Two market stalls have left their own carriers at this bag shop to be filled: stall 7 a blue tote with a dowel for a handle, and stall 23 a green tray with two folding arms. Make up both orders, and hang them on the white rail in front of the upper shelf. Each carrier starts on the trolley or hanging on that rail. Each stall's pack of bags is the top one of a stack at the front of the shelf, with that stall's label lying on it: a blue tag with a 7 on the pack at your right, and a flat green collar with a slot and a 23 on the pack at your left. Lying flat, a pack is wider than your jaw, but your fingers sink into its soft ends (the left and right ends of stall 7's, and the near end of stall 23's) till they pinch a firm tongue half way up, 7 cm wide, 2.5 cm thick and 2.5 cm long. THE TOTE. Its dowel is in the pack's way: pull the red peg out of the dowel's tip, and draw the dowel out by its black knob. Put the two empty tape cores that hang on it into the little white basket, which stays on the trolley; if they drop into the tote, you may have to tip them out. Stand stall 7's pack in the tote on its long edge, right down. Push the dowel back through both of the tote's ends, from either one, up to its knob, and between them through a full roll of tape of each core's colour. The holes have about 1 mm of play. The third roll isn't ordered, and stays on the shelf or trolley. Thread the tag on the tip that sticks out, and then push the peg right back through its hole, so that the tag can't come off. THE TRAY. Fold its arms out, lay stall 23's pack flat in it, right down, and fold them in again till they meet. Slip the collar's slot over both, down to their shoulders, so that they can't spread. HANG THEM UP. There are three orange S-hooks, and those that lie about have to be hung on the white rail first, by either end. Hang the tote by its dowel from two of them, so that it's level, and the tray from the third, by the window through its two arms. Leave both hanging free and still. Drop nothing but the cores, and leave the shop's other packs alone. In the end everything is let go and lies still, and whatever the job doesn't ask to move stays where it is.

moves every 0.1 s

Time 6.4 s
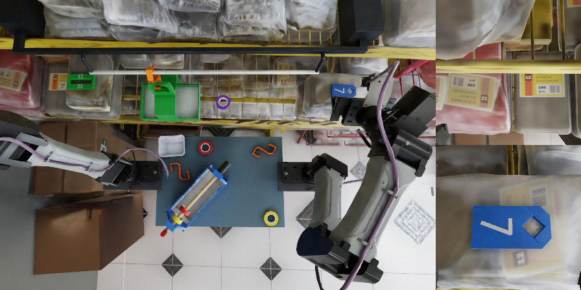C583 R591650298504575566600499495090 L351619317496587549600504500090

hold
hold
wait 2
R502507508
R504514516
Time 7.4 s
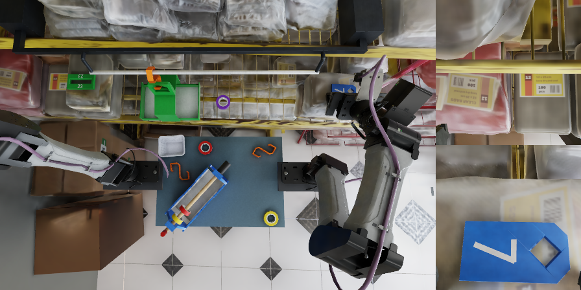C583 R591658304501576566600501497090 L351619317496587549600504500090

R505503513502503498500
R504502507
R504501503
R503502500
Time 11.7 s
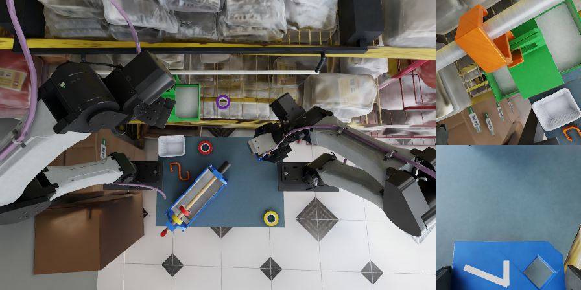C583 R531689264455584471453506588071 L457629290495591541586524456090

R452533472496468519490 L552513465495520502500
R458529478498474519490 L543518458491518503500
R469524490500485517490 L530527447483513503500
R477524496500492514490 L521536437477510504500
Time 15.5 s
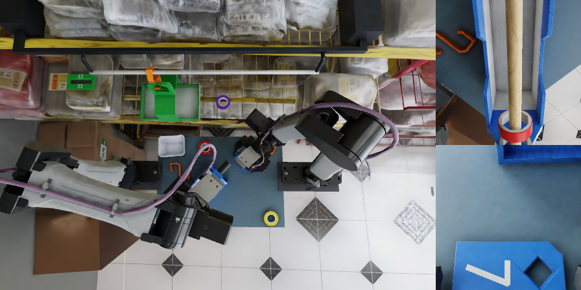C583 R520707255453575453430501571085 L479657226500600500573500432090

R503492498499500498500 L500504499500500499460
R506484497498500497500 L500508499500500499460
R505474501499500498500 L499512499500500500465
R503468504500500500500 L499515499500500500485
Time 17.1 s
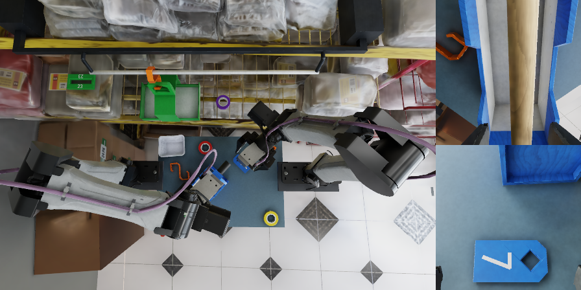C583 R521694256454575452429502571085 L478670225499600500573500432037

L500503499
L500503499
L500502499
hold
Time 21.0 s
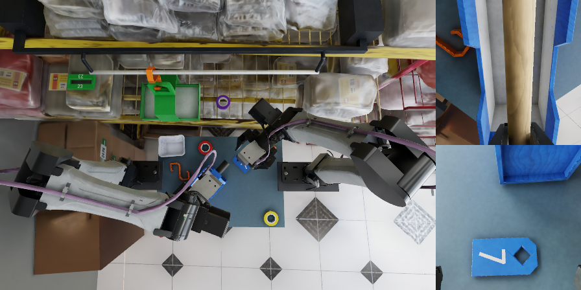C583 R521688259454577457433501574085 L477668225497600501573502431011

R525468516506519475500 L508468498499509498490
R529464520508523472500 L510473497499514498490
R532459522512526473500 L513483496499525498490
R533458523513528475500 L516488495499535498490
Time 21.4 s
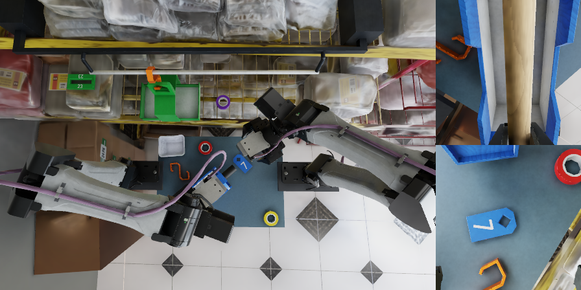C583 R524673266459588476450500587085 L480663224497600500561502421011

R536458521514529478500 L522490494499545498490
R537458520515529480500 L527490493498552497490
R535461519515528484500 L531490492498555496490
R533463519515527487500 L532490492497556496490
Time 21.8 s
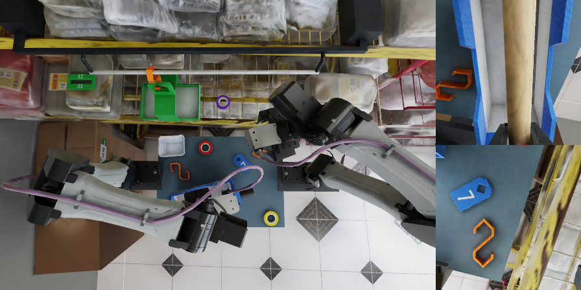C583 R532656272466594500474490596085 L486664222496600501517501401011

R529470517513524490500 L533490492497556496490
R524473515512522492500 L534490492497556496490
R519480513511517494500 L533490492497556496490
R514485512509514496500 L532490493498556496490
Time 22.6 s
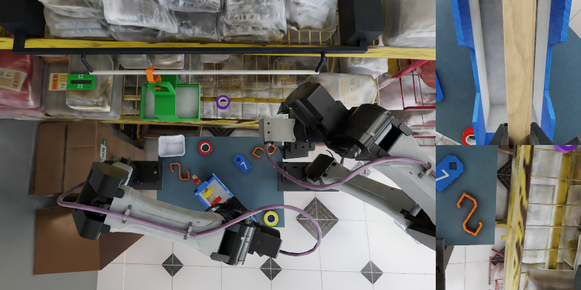C583 R540646275474595518495480598085 L503665218496600500422497437011

R500498508504503498500 L526489495498537497490
R500498508504502499500 L522489496498532497490
R499498507503502499500 L517489498498525497490
R499499505 L514489499498520497490
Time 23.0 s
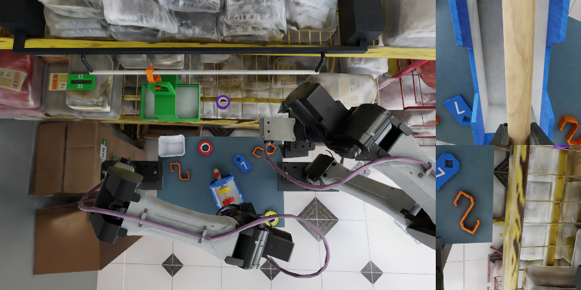C583 R540646276476595520497479598085 L508665216496600501407497464011

R498499504 L511489499498513497490
R498499502 L508489499499508497490
R498499501 L507489499499504497490
L507488499499501496490
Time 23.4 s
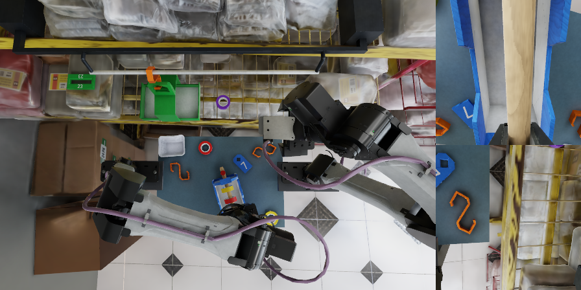C583 R540646277476595521498478597085 L509665217495600501404496472011

L508488499498500496490
L508488499498500496490
L507490499498500496490
L504493499
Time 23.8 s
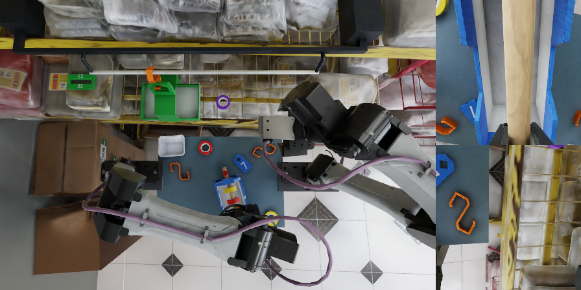C583 R540646277476595521498477597085 L511663216498600500404498473011

L501496500
L501496499
L501496499
L501496499
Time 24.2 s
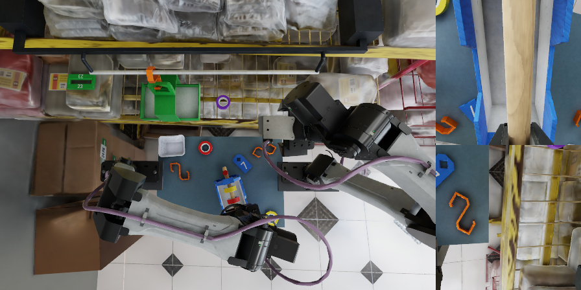C583 R540646277476595521498477597085 L511663217498600500404498472011

L501497499
L500497499
L501497499
L501497499
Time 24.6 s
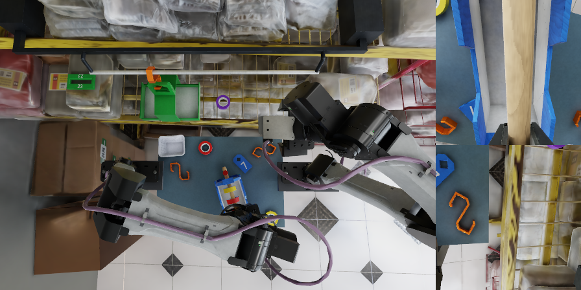C583 R540646277476595521498477597085 L511663216498600500404498472011

L501497499
L501497499
L501498499
L500499500
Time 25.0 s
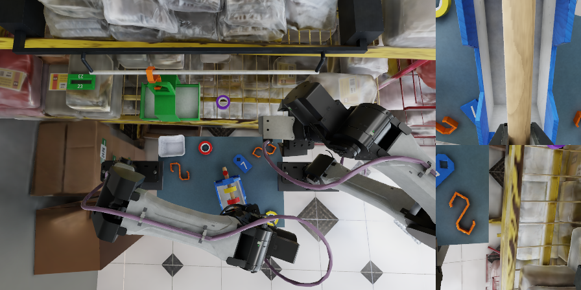C583 R540646277476595521498477597085 L511662216499600499404499472011

hold
hold
hold
hold
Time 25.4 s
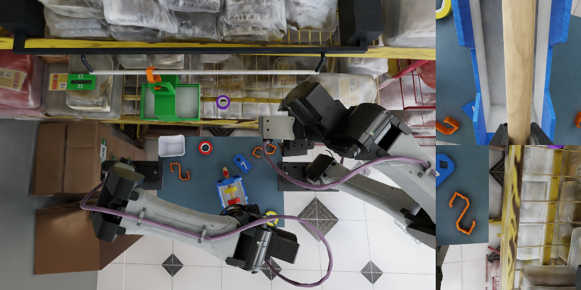C583 R540646277476595521498477597085 L511662216500600499404499472011

hold
hold
hold
hold
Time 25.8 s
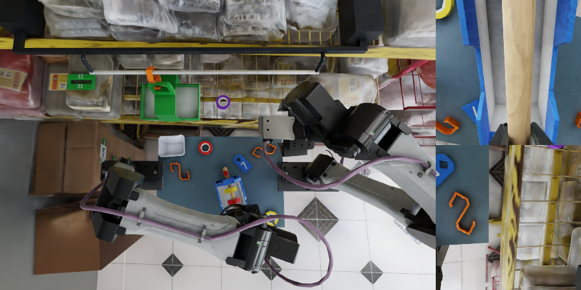C583 R540646277476595521498477597085 L511662216500600499404499472011

hold
hold
hold
hold
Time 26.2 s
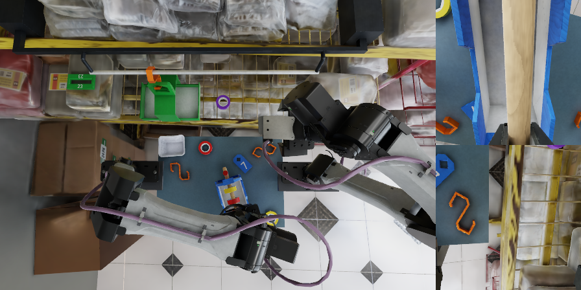C583 R540646277476595521498477597085 L511662216499600499404499472011

hold
hold
hold
hold
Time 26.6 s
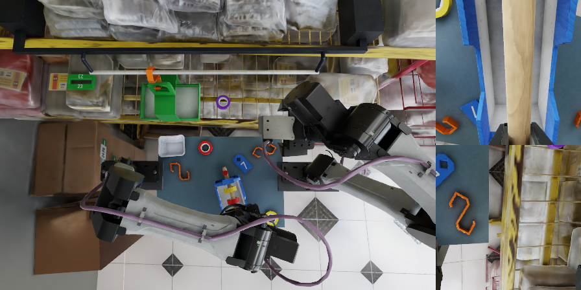C583 R540646277476595521498477597085 L511663216499600499404499472011

hold
hold
hold
L501507500
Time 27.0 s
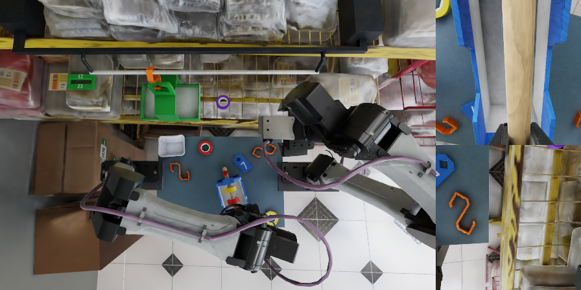C583 R540646277476595521498477597085 L511663216499600499404499472011

L502514499
L502520499
L503521499
L504519499
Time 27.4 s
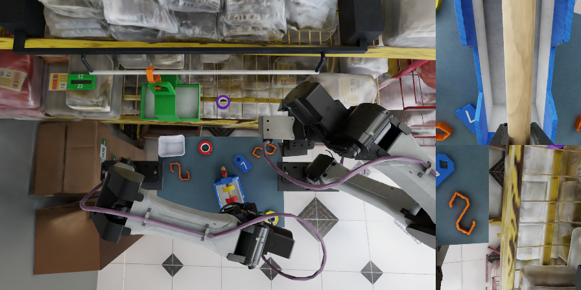C583 R540646277476595521498477597085 L510668217498600500404498472011

L505517498
L505511498
L505507498
L504504499
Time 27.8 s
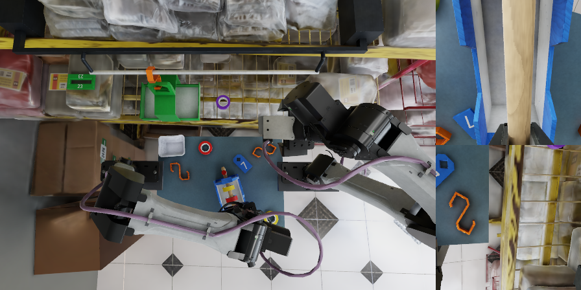C583 R540646277476595521498477597085 L510671217499600500404499472011

L504504498
L503503498
L503503498
L503503498
L503503499
L503503499
L502503499
L501503499
L501503499
L501503499
L500503499
L500503499
L500503499
L499503499
L500503500
L500503500
L499503499
L500503499500500501540
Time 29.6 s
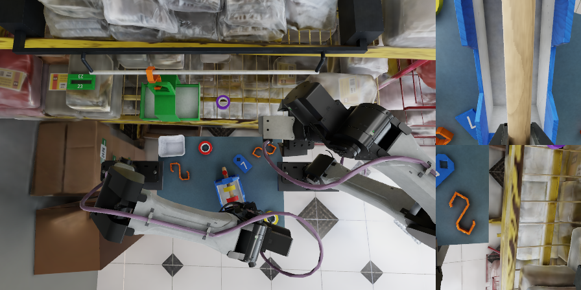C583 R540646277476595521498477597085 L511671216500600499404500472016

L499503500500500501540
L499502501501500501528
L495500503502500503500
L494500503502500503500
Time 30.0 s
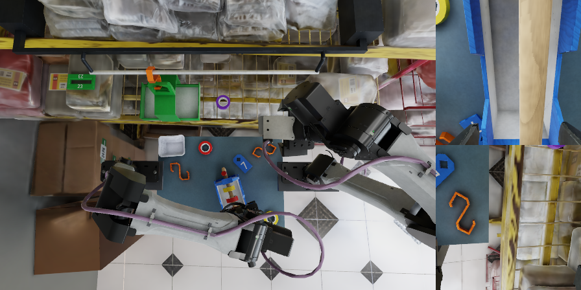C583 R540646277476595521497477597085 L512671216501600498404500472049

L495500503502500503500
L496498502
L498498502
L500498501
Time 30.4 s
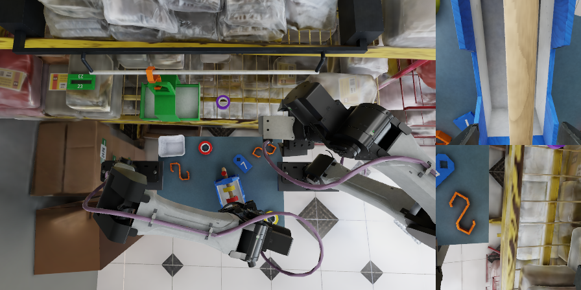C583 R540646277476595521497477597085 L511672216498600499404498472049

L501498501
L501499501
hold
hold
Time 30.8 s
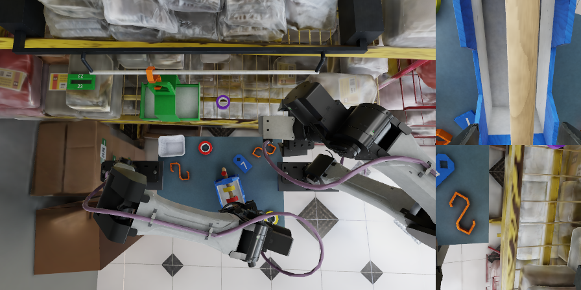C583 R540646277476595521497477597085 L511671216498600500404498472049

hold
L500489500
L499479500
L499470500
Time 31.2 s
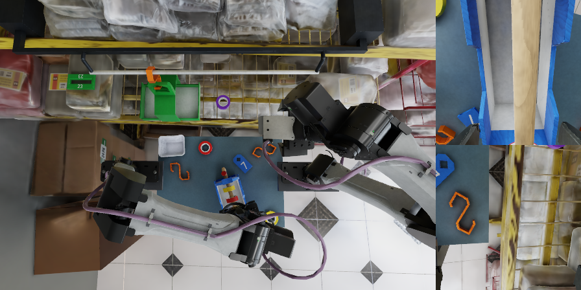C583 R540646277476595521497477597085 L512668216499600500404499472049

L497466501
L493473502
L489481503500498502500
L481490506500496503500
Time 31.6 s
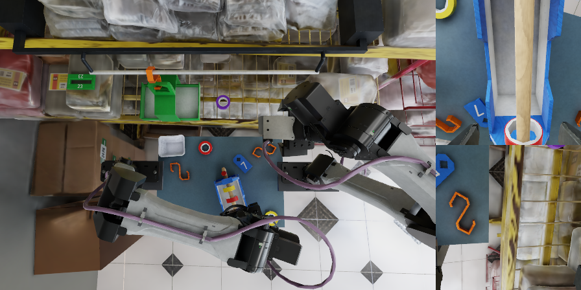C583 R540646277476595521497477597085 L511661216499600500404499472049

L476491508500495503500
L460494513500491503500
L448496518500487504500
L442508523499482503500
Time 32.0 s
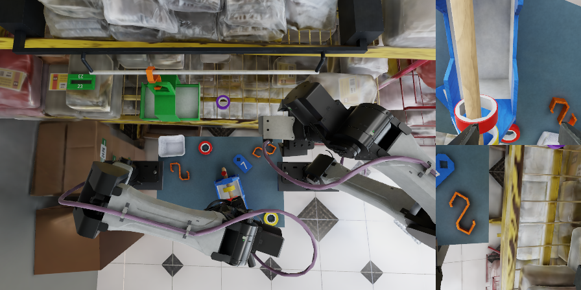C583 R540646277476595521497477597085 L498662221492600502407493465049

L446518525498479501500
L453533527498477499500
L461542526498477496500
L467547526498477491500
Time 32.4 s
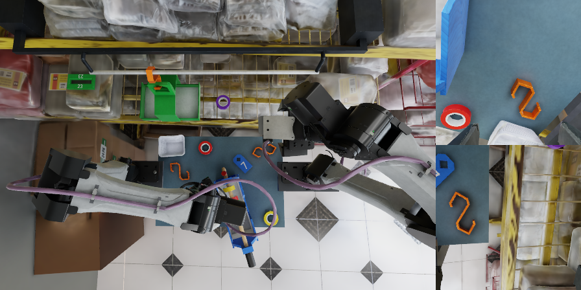C583 R540646277476595521497477597085 L478673232486599502417490446049

L470548527498477488500
L474544525498478486500
L477540523499479486500
L486531517499484488500
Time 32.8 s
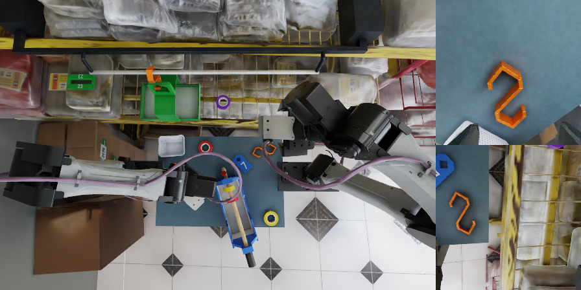C583 R540646277476595521497477597085 L464688241491600500430494429049

L492523513500487489500
L503512506500492491500
L506506503500495493500
L507502501500497494500
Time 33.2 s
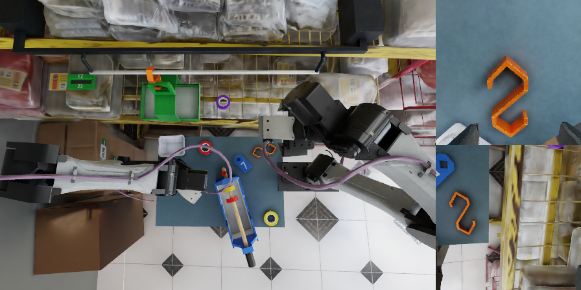C583 R540646277476595521497477597085 L463692243497600500435498424049

L504501501500498496500
L501501501500498497500
hold
hold
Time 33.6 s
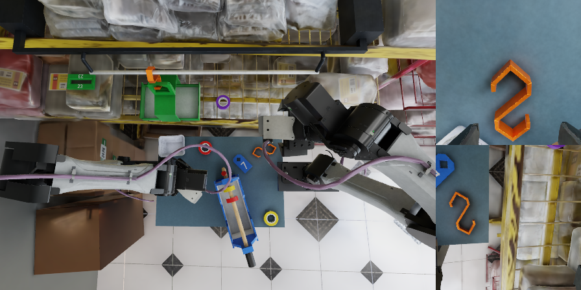C583 R540646277476595521497477597085 L463692243499600499436499423049

hold
hold
hold
hold
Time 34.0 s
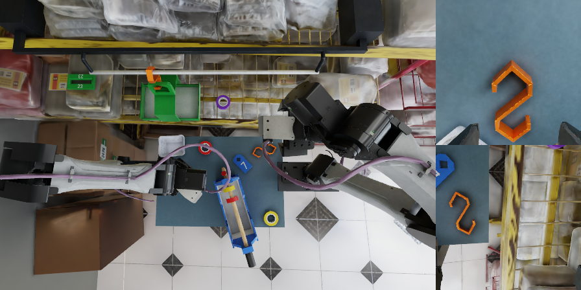C583 R540646277476595521497477597085 L464692243500600499437499423049

hold
L502510501500500499508
L505519502501500498508
L504528503501500500505
L504531503
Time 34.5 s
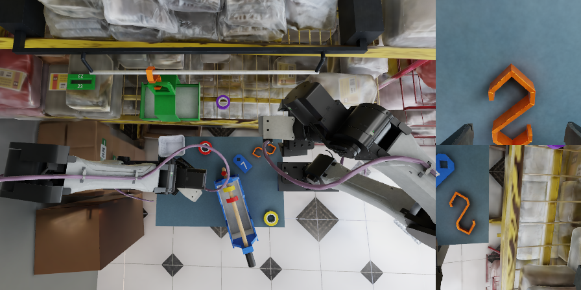C583 R540646277476595521497477597085 L463698244499600500437499422057

L505527502
L507521501
L508517500500501497500
L506516500
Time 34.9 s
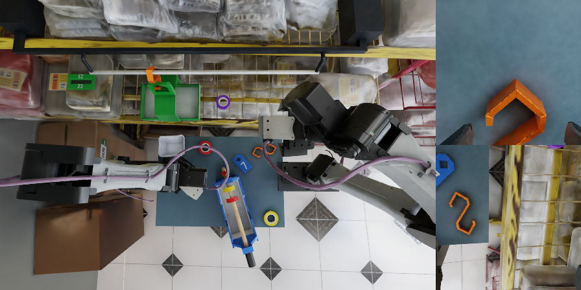C583 R540646277476595521497477597085 L463705244499600500438500422057

L504511500
L503507500
L503503500
L501502500
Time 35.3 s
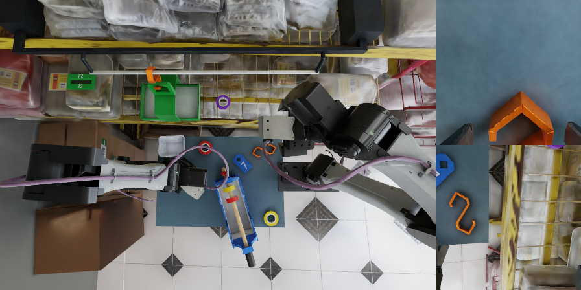C583 R540646277476595521497477597085 L464706244501600500438501421057

L499502500
L498502500
L498502500
hold
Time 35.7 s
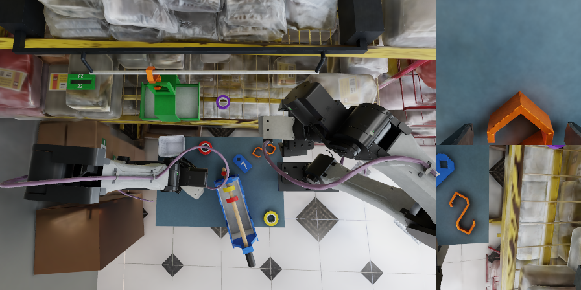C583 R540646277476595521497477597085 L464707244500600500438500422057

hold
hold
hold
L500500500500500501460
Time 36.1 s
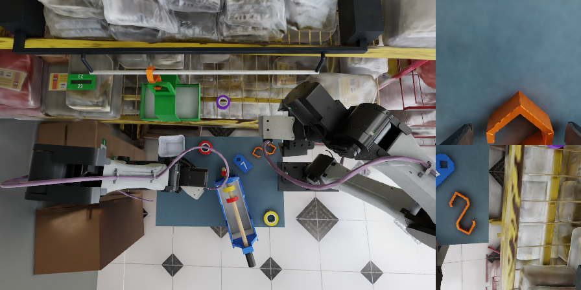C583 R540646277476595521497477597085 L464707244500600500437500422048

L500500500500500501460
L501500500500500500461
L501500500500500500464
L501500500500500500464
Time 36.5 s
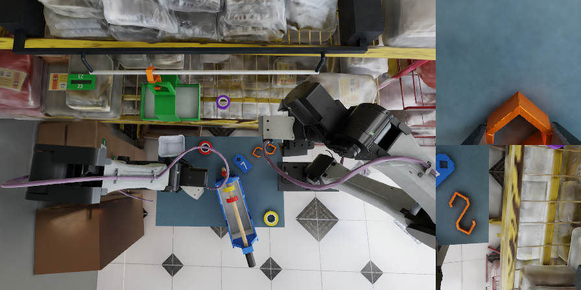C583 R540646277476595521497477597085 L464707244500600500437500422037

L501500500500500500464
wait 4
R496499499499511503460
R491498497497523506460
R481496493496534510466 L492487500500500503490
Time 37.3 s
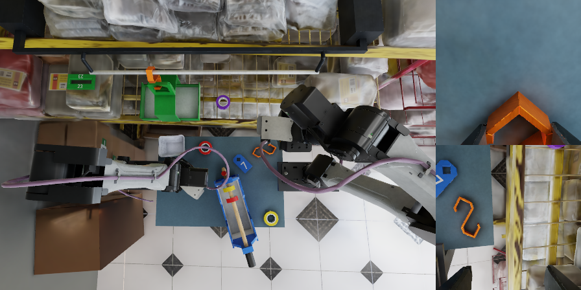C583 R538646275476595521506479598043 L463707244499600500437500422037

R473493492496542513487 L484475500500500507490
R467490492498548517493 L494459502499497502490
R464487494501552521500 L506448504497494496490
R463485495503554526500 L511452512493484491490
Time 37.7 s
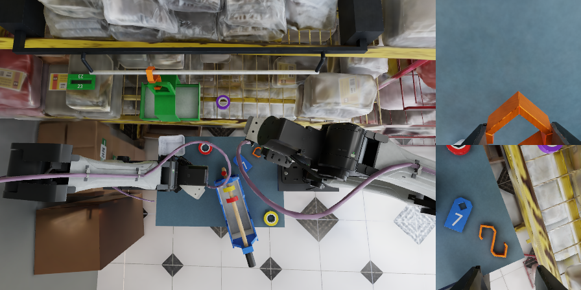C583 R528645269474592528540484590034 L467695246504600499441502419037

R462483497505555530500 L510459517489476490490
R458478496506555537500 L510458524488462486490
R455474495508554543500 L517451527488451481490
R451469490510550551500 L526437528491448473490
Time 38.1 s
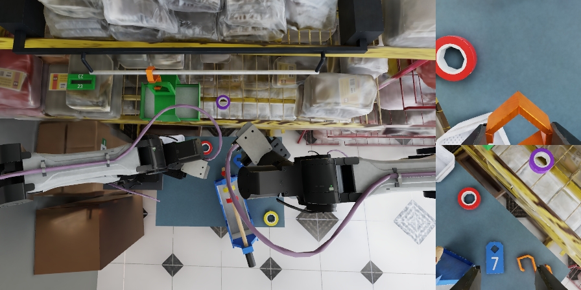C583 R515642262465582545576496565034 L472682256523597497478502403037

R448466488513545556500 L530430528495448469490
R452470484513535552500 L529425527498456466490
R457475483513526547500 L527422529502462464490
R468477489511519539500 L527417529503465460490
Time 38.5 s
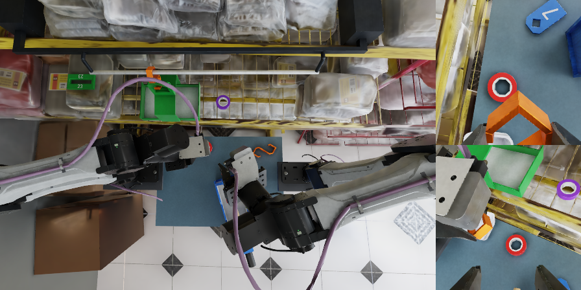C583 R501638253452559565587522544034 L480660264552585512520501402037

R477478495509516533500 L529410527503467456490
R488480503506512524500 L531412518502473455490
R494484505505508516500 L532413510502478456490
R497487506504506510500 L528428503501485463490
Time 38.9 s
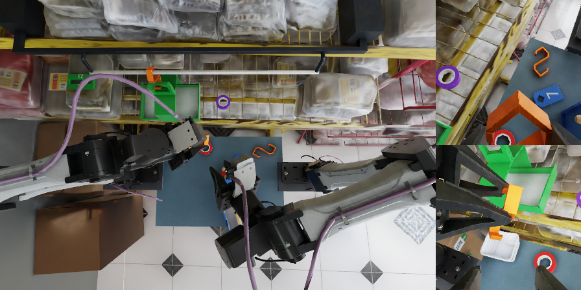C583 R496635252448546572585537538034 L488640267574561529542493409037

R499490505503504507500 L522439502500488469490
R499492504503503505500 L514454505500491477490
R499492504503503504500 L508464504500493482490
R499494503503502503500 L505470504500495486490
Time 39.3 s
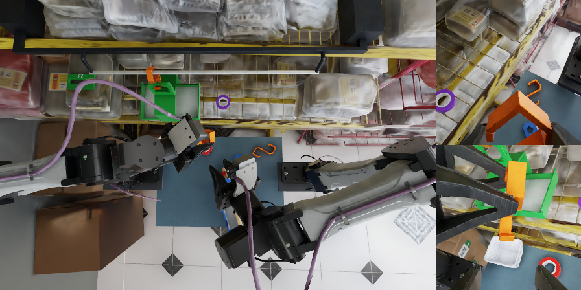C583 R496634252448543573584540536034 L491633268579551534547486413037

R499496502502501502500 L504473502501497488490
L504476501501498489490
L504476500501499490490
L503479500501500491490
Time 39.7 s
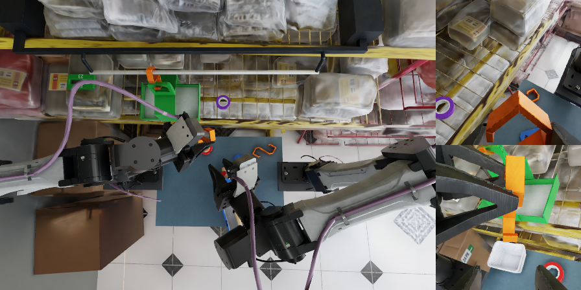C583 R496633253447541574584541536034 L492629268581546536548484414037

L502485500501500494490
L501494500
hold
hold
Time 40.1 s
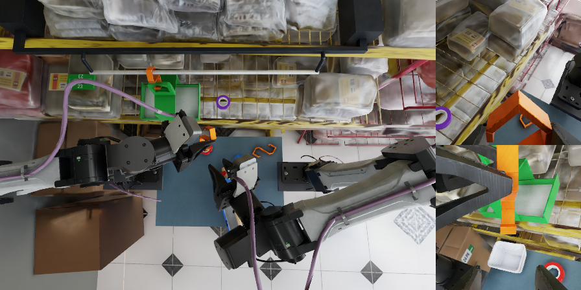C583 R496633253447541574584541536034 L493626268583541537547482414037

L500502499
L500502499
L500502499
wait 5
R494502504500499501500
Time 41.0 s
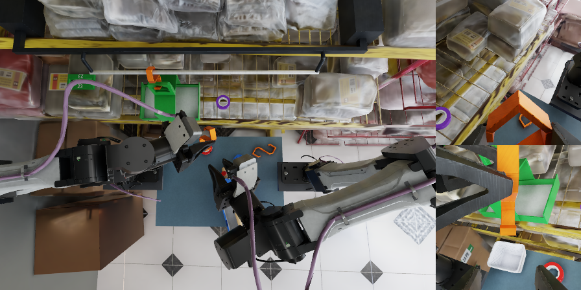C583 R496633253447541574584541537034 L493626268583541536547482413037

R487503508499498502500
R485507515499499502500
R485506520499499502500
R486504517498498502500
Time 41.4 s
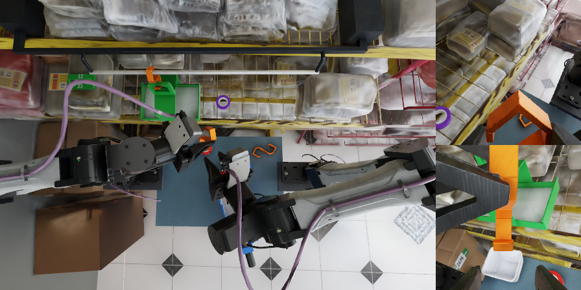C583 R493637258449541576585538537034 L493626268583542536547482413037

R486501513498497503500
R487499509498497503500
R488500508498498503500
R491498505497498503500
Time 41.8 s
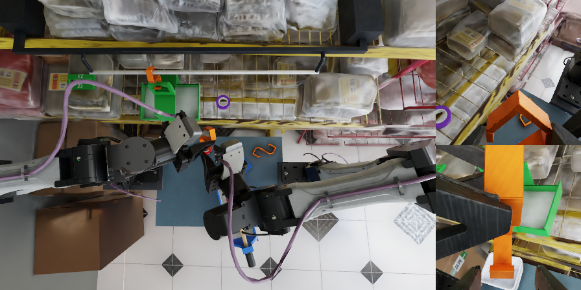C583 R490638262448541575585538537034 L492627268583542536547482413037

R494497502497498503500
R496498499498498503500
R498498499498499503500
R499498499498499503500
